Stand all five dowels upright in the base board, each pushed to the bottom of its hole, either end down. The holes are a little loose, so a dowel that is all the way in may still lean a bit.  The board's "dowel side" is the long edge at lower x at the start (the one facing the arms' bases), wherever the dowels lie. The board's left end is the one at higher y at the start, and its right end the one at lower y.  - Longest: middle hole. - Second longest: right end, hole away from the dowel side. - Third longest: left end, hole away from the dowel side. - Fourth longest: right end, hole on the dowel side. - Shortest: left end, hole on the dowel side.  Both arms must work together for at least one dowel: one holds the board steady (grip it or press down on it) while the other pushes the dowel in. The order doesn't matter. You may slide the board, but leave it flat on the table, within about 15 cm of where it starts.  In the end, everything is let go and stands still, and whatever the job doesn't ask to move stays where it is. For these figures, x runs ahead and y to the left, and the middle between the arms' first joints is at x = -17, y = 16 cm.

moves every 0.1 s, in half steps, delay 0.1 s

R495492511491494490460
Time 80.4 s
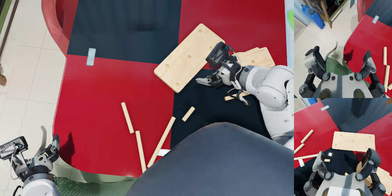C575 R546707334436559550560498580121e611695234 L412705267462560570588501547121e478699164

R488482523484488477460
R487472534486482472460
R490474533487480470460e563448650
R499482528487480470460e569426640
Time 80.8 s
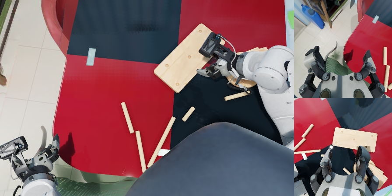C575 R544705337442573536553501585071e616693253 L412705267462560570588501547121e478699164

R509492524489478465473
R514498517489480465489
R516500514489480467500e541396599
R525508509489480467500e541386586
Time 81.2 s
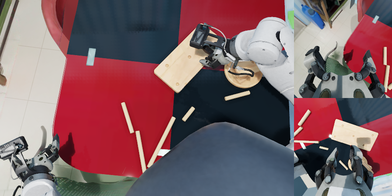C575 R545704339455587519540500592037e625679277 L412705267462560570588501547121e478699164

R534512508492480464500
R535518500494478464500
R535520496495476467500e508414547
R540528489494478469500e505424537
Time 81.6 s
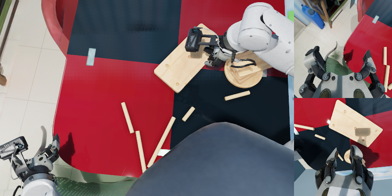C575 R550707339473596508527500596037e629662289 L412705267462560570588501547121e478699164

R545532487497478468500
R546536479498476471500
R546540475499476473500
R546544470501478474500
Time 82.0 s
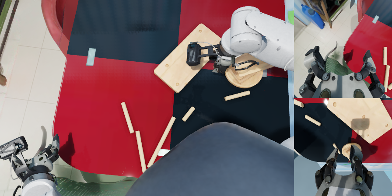C575 R559716335496600501508499600037e630650295 L412705267462560570588501547121e478699164

R543548467500478476500
R528532475498486484500
R528532475499488487500
R536540472502482486500
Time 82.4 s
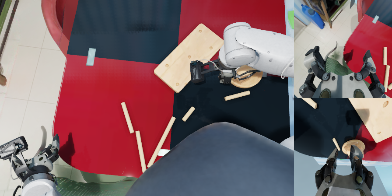C575 R566724329510600501495499600037e630648295 L412705267462560570588501547121e478699164

R532540468499484488500
R531542465499486488500
R531542470500486489500
R529542465499488488500
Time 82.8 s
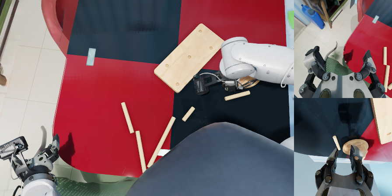C575 R572732324518598504485499599037e631647294 L412705267462560570588501547121e478699164

R518526479501492494500
R511522481499494497500e501492503
R514522484500494496500
R514518489502494496500
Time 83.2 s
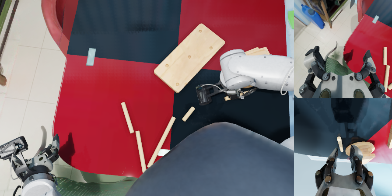C575 R576738320522597505479500598037e632647294 L412705267462560570588501547121e478699164

R507516490501496498500
R509514489
R507512490499496497500
R506510492
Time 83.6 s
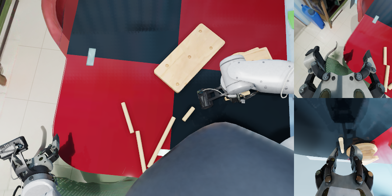C575 R578741318523597507476499597037e632647294 L412705267462560570588501547121e478699164

R504510491
R504510491501498498500
R504510491501496498500
R502508490
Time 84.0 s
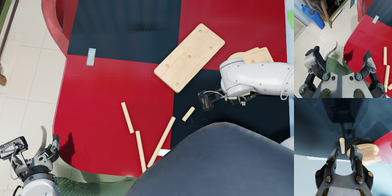C575 R579742317524597508475499597037e632647294 L412705267462560570588501547121e478699164

R501504494
hold
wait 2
R501510498
R500518500
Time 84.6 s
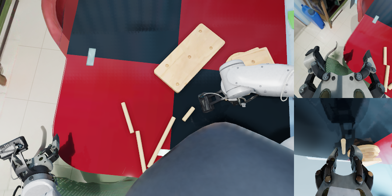C575 R579743317524597508474499596037e632648294 L412705267462560570588501547121e478699164

R503520499
R503518499
R502514501498498499500
R502512501
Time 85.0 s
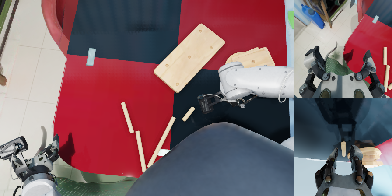C575 R580747317524597508473499596037e632649293 L412705267462560570588501547121e478699164

R502512501500500500488
R502514501500502500488
R500512500500502500492
R500506500500500500473
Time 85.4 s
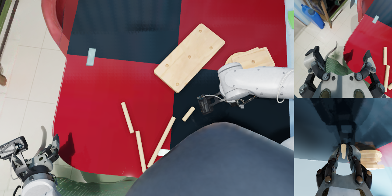C575 R580749317524597507473500596027e631651293 L412705267462560570588501547121e478699164

R500502500500500500474
R502502501501500498487
R502502501501500498487
R502502501500502500487
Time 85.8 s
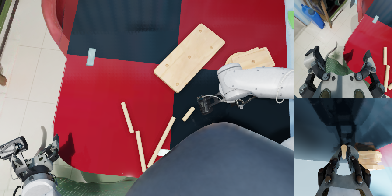C575 R579749317525597508472499596014e631651293 L412705267462560570588501547121e478699164

hold
hold
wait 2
R500484500 L512502507500506500460
R500468500500500500490 L522504514500512500460
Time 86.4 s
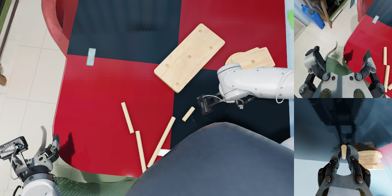C575 R580749316525597507473500596014e631650293 L413705267462560571589501546114e478699164

R492452508500508509490 L537508525500514500460
R490444513498518519490 L545510531500514500460
R489440524499524522490 L556512536500516500460
R490438528500524520490 L561514540500518500460
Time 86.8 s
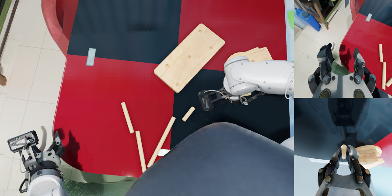C575 R578741316516599502481501598014e634643293 L420707272469560574593501538054e478699164

R492458523501516513490 L543510528500512500460
R491464525503514512490 L541508527503510499467
R485460524501520518490 L552510536503512499483
R488458527503518517490 L555512535500512500500
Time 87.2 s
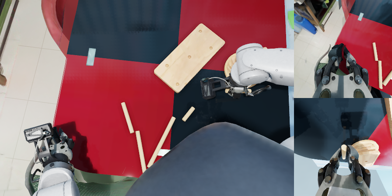C575 R576734319506600499493501600014e636634291 L428708278475559577595501531000e479699165

R490460533503516517490 L555510535500512500500
R486462536503518519490 L557510538500514500500
R489462541503518517490 L559510539500514500500
R489466541505518518490 L559510539500514500500
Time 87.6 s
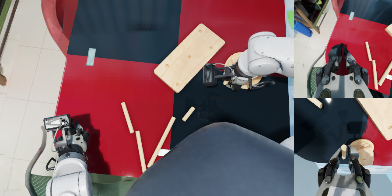C575 R572725324490600500507501600014e638626289 L441711286483560578598501521000e481699167

R487470545505518518490 L563512541501514498500
R489472545503518517490 L563512541503514499500
R493482530504510511490 L539506526502508501500
R495486531504510511490 L539508526500508500500
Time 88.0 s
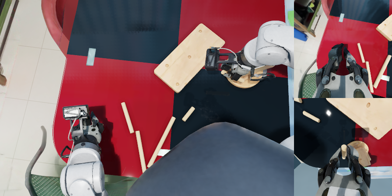C575 R568720332478598504518500598014e638623287 L452714293490559580599501512000e482700171

R489484539503514517490 L551510533500512500500
R489480550507518518490 L565512542500514500500
R494486533504512511490 L541506527500510500500
R495490531504510511490 L543506528501510498500
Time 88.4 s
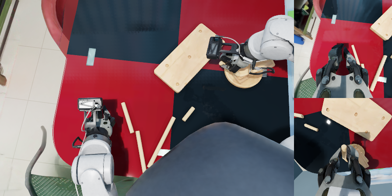C575 R566717338469595509527500596014e639622286 L461716299495559580600501505000e482700174

R490488543506512516490 L550510535502510501500
R489486550507516518490 L565514542502514501500
R492490534505512513490 L543508528500510500500
R493494532505510513490 L541508527500510500500
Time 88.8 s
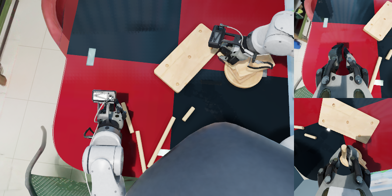C575 R564715346459590516535500594014e639622286 L472718306502559581600501497000e483700179

R488494543508512517490 L553512534500512500500
R489494550508516517490 L565514540500514500500
R493496532506510511490 L541508527500508500500
R493498532505510513490 L541508527500508500500
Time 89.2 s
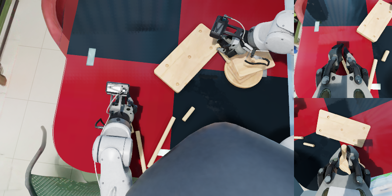C575 R562714354452584524543499590014e639624287 L482720312508559580599500490000e484699184

R490500542508514517490 L552512536502512501500
R490500548510516517490 L565514542503514499500
R492500527506508511490 L538510523500508500500
R494502528508508512490 L538510523500510500500e485496524
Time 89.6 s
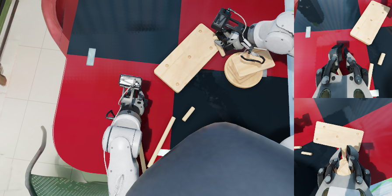C575 R560714361445577532551500586014e638626288 L491723318514558580598500483000e485698190

R491502540511514516490 L551514533500512500500e482492536
R493508541511516516490 L557518538499514502500
R491512535512514518490 L559518539500514500500
R492516534512514518490 L559518539502514501500
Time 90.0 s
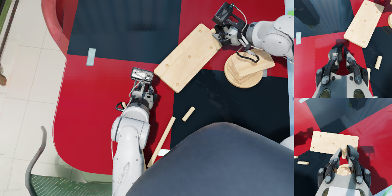C575 R558714369440567544558499581014e638629289 L501726325520558579597500475000e483697196

R495518526509512515490 L552518532500512500500
R494520524511512514490 L552520532500514500500e485482544
R497522523513514515490 L553520534500514500500e481480548
R497522512508510512490 L538518528501512503500
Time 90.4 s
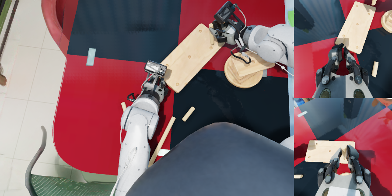C575 R556716375437555555566499575014e637634291 L512730331528558577594499466000e483693204

R500514504502504505490 L532516523502510501500
R501504503 L529518519500510500500
L526516516500508500500
L522510514500506500500e486484527
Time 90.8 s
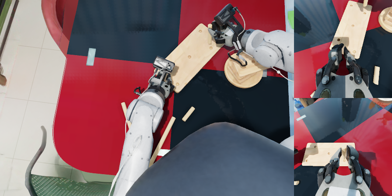C575 R556718376437551558568500573014e636636291 L519734336533557575591500459000e482690211

L517512510499506502500e481484524
L508512508500506504500
L504512506
L508508506500504500500
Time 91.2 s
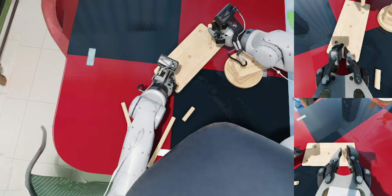C575 R556718376437551558568500573014e636636291 L522737338536558573590500456000e480687215

L511506505
L507508505500504500500e487490514
L509508504e484488517
L500506504
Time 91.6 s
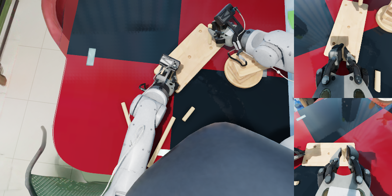C575 R556718376437551558568500573014e636636291 L524738338538557573589499454000e480686217

L499504502
hold
hold
hold
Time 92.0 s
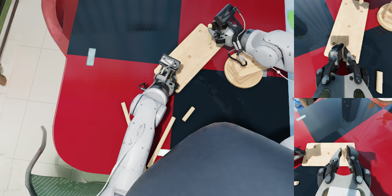C575 R556718376437551558568500573014e636636291 L524739339538558572588500453000e479685219

L500506500
L500514500
L500516500
L500514500
L500510500
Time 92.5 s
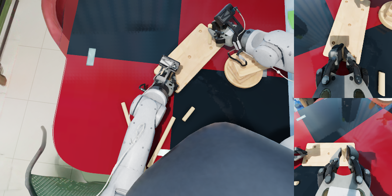C575 R556718376437551558568500573014e636636291 L524741339538558572589500454000e479685219

L500512500e490494509
L502512501e490492509
L496510498
L496506498
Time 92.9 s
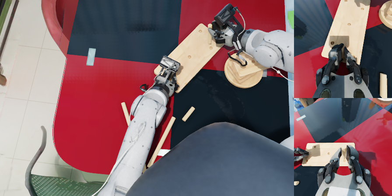C575 R556718376437551558568500573014e636636291 L524743339538557573588500453000e478684221

L496506498
L497506497
L497506497
L497506497
L497506497
L496506498
L496506498
L497504497
L496504498
L496504498
L498504499
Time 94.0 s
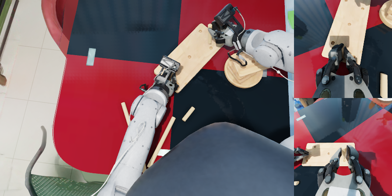C575 R556718376437551559568500573014e636637291 L524743339538557573588500453000e478683221

L498504499
L498504499
L499504497
R512518492 L499504497
R524536486 L499504497
R526546481 L499504497
R517540481 L499504497
R507526488 L499504497
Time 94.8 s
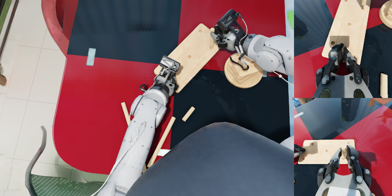C575 R560724374437551559568500573014e636637292 L524743339538557573588500453000e478683221

R503520493 L499504497
R500512500 L499504497
R498510499 L499504497
R498510499 L499504497
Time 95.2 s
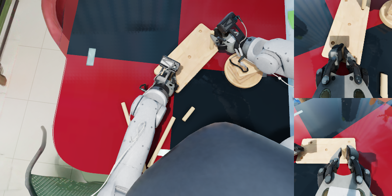C575 R560726374437550559568500573014e635639292 L524743339538557573588500453000e478683221

R500510500 L499504497
R497508501 L499504497
R497510501 L499504497
R503508499504500502490 L499504497
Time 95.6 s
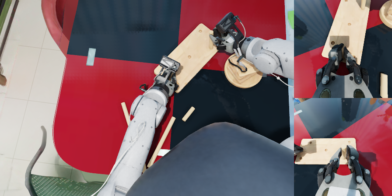C575 R559727374437551559568500573014e635640292 L524743339538557573588500453000e478683221

R507506494508500508490 L499504497
R512508488512500512490 L499504497
R515508485512500512490 L499504497
R515510485510500511490 L499504497
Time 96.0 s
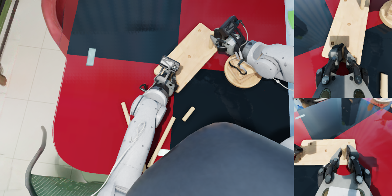C575 R560727374434541562568500573014e635642292 L524743339538557573588500453000e478683221

R509510489505500504490 L499504497
R509510491505500504490 L499504497
R509506491508500508490 L499504497
R511510490508500508490 L499504497
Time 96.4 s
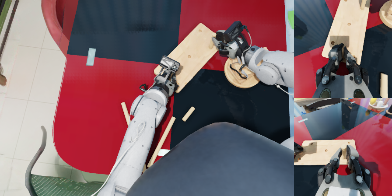C575 R562727372431533565569499573014e634644292 L524743339538557573588500453000e478683221

R511508490508500508490 L499504497
R510508491506500507490 L499504497
R507508494 L499504497
R503508497 L499504497
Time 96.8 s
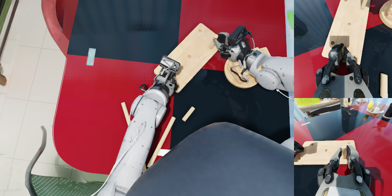C575 R563727371430525567569500573014e634646292 L524743339538557573588500453000e478683221

R503508497 L499504497
R503508497 L499504497
R503508497 L499504497
R502506496 L499504497
R502506496 L499504497
R503506497 L499504497
R502506496 L499504497
R502506496 L499504497
R502506496 L499504497
R502506496 L499504497
R502506496 L499504497
R501504498498500499523 L500502500
R500500500500500500523 L500498500
R514492482495514496518 L489486495500498500500
